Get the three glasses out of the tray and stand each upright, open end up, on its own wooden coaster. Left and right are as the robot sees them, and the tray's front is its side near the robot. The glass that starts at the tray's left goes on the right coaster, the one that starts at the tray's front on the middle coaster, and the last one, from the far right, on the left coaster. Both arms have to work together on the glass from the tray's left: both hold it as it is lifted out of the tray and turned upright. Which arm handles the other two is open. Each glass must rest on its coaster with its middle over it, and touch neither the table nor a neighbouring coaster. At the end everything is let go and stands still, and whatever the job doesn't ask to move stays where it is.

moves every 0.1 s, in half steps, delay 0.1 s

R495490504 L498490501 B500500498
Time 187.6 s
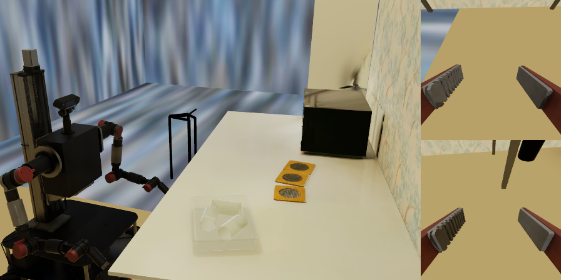C520 R416811611570566474466499406070e295774650 L468824802571566474467499406070e350777850 E500517

R488476502499500503500 L499472498501500502500
R473454508503500508500 L493448498502500506500
R462436514503500509500 L487428498502500506500
R457422517503500509500 L485414499503502508500
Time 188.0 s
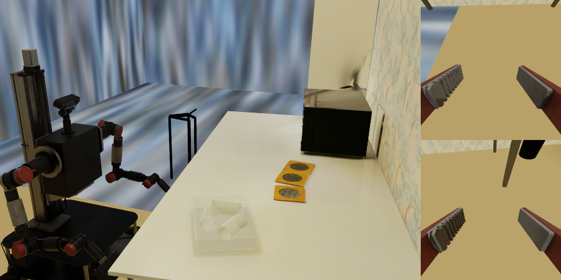C520 R411804614568569476467500406070e295774650 L466818802568569475467499406070e351777850 E500517

R454416519502500510500 L483408500505502509500
R454414519502502510500 L485406499505500507500
R452418520503502509500 L485408499503500508500
R456420518503500509500 L485408499503502508500
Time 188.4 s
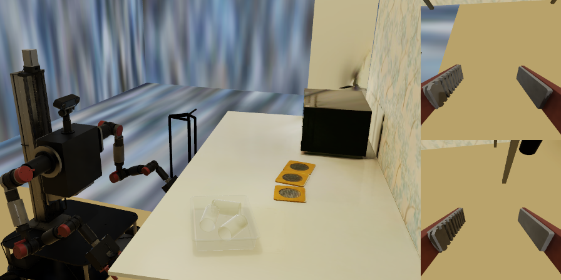C520 R401788620562575478467500406070e298773648 L462800803563574477467500406070e359776849 E500517

R457424518503500509500 L485410499503502508500
R465436515503500508500 L485410499503500508500
R474448510502500506500 L485412499504500505500
R484464504 L489428500504500505500
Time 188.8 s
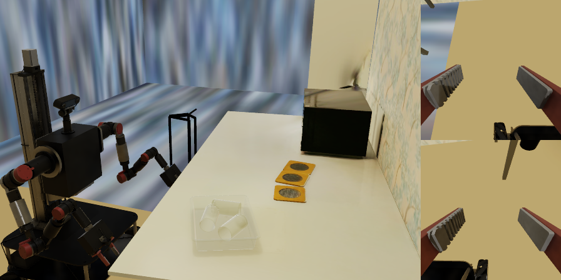C520 R393774624558579480467500406070e306770645 L458782803558579479466500406070e372773845 E500517

R489478500 L491442499501500504500
R493490498 L496458499
R499496496 L498472501501500502500
R500496494 L500486500
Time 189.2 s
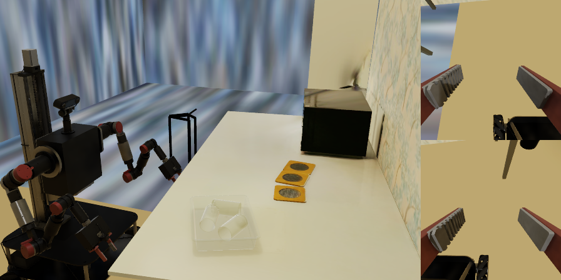C520 R391770625557580481467500406070e309769644 L456771803556580480465500406070e381769840 E500517

R498496494 L502492499
R498498494 L502496499
R500498494 L502496499
L500496500
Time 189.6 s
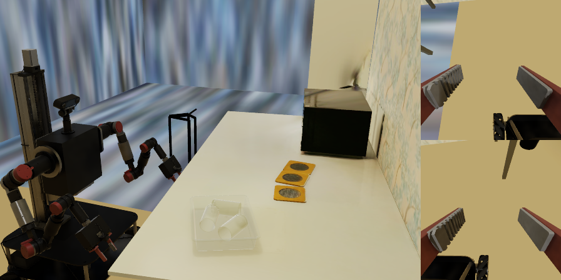C520 R391770625557580480467500406070e309769643 L456770803555581480465500406070e383768840 E500517

hold
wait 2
R500486500e504484501 L500486500e499486503
R500472500e504470501 L500472500e498472501
R500464500e504462499 L500464500e498466501
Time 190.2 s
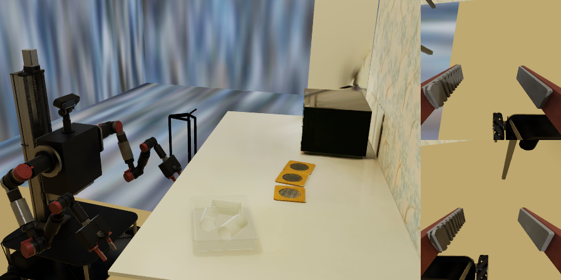C520 R391768624557580480467500406070e309767643 L456769802555581480466500406070e383767840 E500517

R500464500e504462499 L500464500e498466501
R500464500e504462499 L500464500e498464501
R500464500e504462499 L500464500e498464501
R500466500e504462499 L500464500e498464501
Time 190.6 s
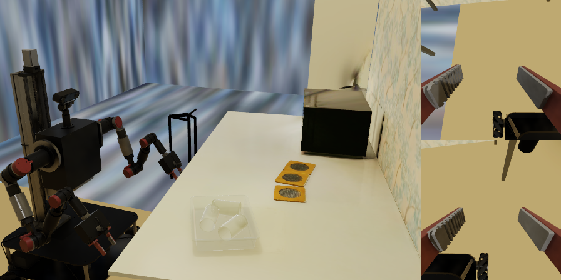C520 R391761624557580480467500406070e310760643 L456762802555581480466500406070e383760840 E500517

R500466500e504462499 L500464500e498464501
R500464500e504462499 L500464500e498464501
R500464500e504462501 L500464500e498464501
R500464500e504462501 L500464500e498464501
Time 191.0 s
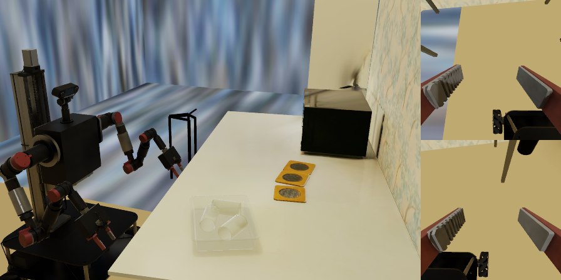C520 R391754624557580480467500406070e310753643 L456754802555581480466500406070e383753840 E500517

R500464500e504462499 L500464500e498464501
R500464500e504462499 L500464500e498464501
R500464500e504462499 L500464500e498466501
R500464500e504462499 L500464500e498464501
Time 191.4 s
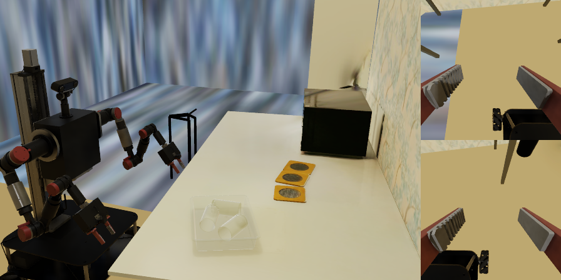C520 R391747624557580480467500406070e310746643 L456747802555581480466500406070e383746840 E500517

R500466500e504462499 L500466500e496464501
R500466500e504462499 L500466500e496466501
R500464500e504462499 L500464500e498464501
R500464500e504462501 L500464500e498464501
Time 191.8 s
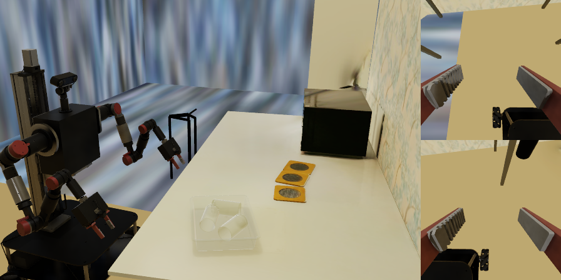C520 R391739624557580480467500406070e310738643 L456740803555581480466500406070e383738839 E500517

R500464500e504462501 L500464500e498464501
R500464500e504462499 L500464500e498464501
R500464500e504462499 L500464500e498464501
R500466500e502462499 L500464500e498464501
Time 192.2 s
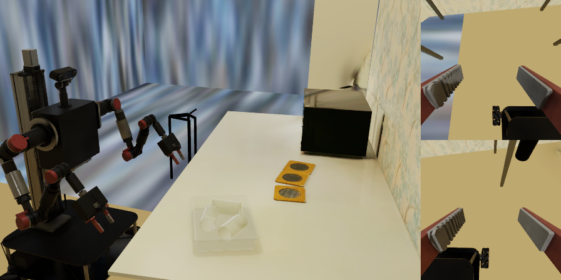C520 R391733624557580480467500406070e310732643 L456733803555581480466500406070e383732839 E500517

R500466500e502462499 L500464500e498464501
R500464500e504462499 L500466500e498464501
R500464500e504462499 L500466500e498466501
R500464500e504462499 L502464499e498464501
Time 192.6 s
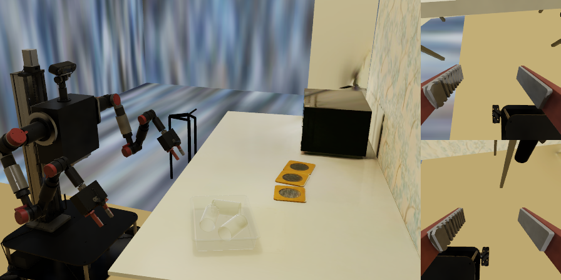C520 R391726624557580480467500406070e310725643 L456726803555581480466500406070e383725839 E500517

R500464500e502462499 L502464499e498464501
R500464500e504462499 L500464500e498464501
R499466498e504462499 L500464500e498466501
R499466498e502462499 L500464500e498464501
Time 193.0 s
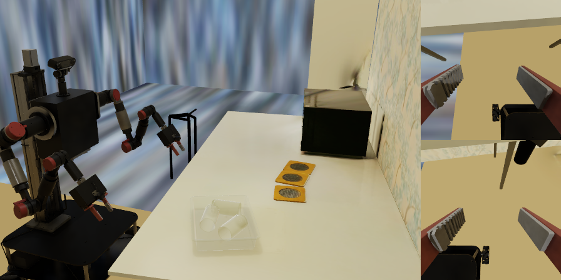C520 R391719624557580480467500406070e310718643 L456719802556581480466500406070e383718839 E500517

R500464500e504462501 L500464500e496464501
R500464500e504462501 L500464500e499464503
R498464501e504462499 L500464500e498466501
R498464501e504462499 L500464500e496466501
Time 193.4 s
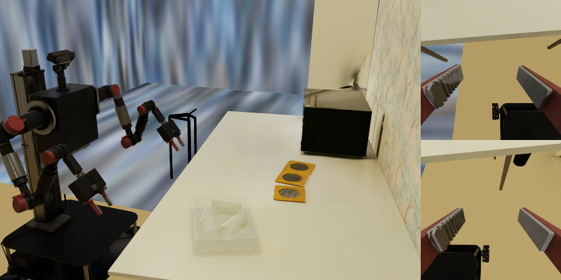C520 R391712624557580480467500406070e310711643 L456712802556581480466500406070e383711839 E500517

R500464500e504462499 L500464500e496466501
R500464500e504462499 L500466500e496466501
R500466500e504462499 L500466500e496466501
R500466500e504462499 L500464500e498464501
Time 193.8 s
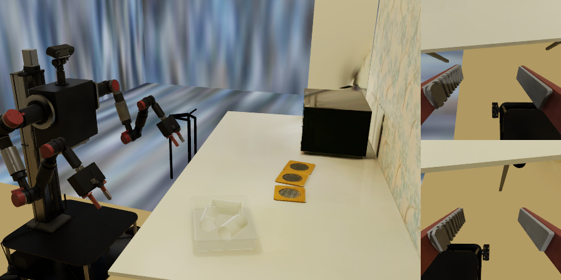C520 R391704624557580480467500406070e310703643 L456704802556581480466500406070e383703839 E500517

R500464500e504462501 L500464500e498464501
R500464500e504462501 L500464500e496464501
R500464500e504462499 L500464500e496464501
R500464500e504462499 L500464500e498466501
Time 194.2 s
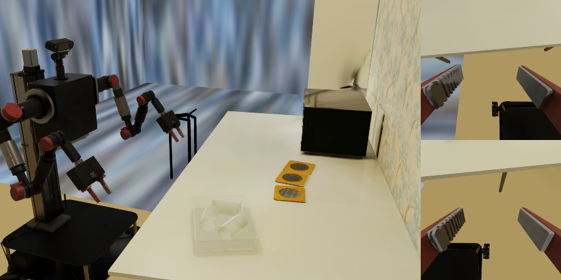C520 R391698624557580480467500406070e310697643 L456698802556581480466500406070e383697839 E500517

R500464500e504462499 L500464500e498466501
R500466500e504462499 L500466500e497466503
R500466500e504462499 L500464500e496466501
R500464500e504462499 L500464500e498464501
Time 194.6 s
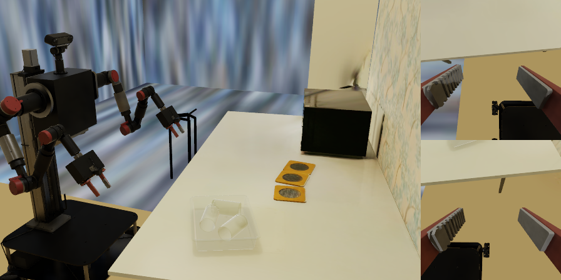C520 R391691624557580480467500406070e310690643 L456691802556581480466500406070e383690839 E500517

R500464500e504462499 L500464500e496466501
R500464500e504462499 L500464500e496466501
R500464500e504462499 L500466500e496466501
R500464500e504462499 L500466500e496466501
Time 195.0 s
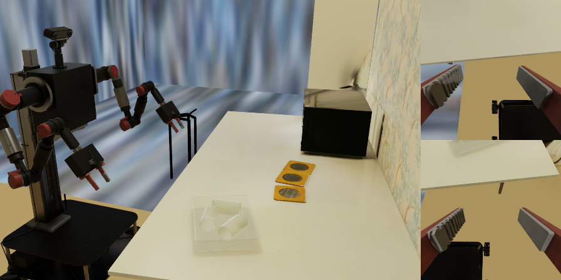C520 R391684624557580480467500406070e310683643 L456684802556581480466500406070e383683839 E500517

R500466500e504462501 L500464500e498464501
R499466498e504462501 L500464500e498464501
R500464500e504462499 L500464500e498466501
R500464500e504462499 L500464500e498464501
